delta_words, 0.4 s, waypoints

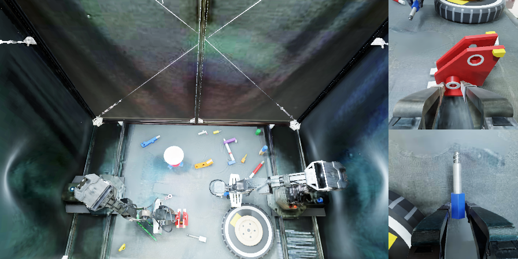R 194 1192 217, -28 96 1, 4 0 100, 18. L -69 1214 109, 88 48 -1, -1 0 -100, 21. Camera 1238, 2 90 44, 100 -2 0

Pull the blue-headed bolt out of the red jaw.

R right 6 down 28 away 6 cw 1 tipright 1 close 18 L left 30 near 30 ccw 4 close 21
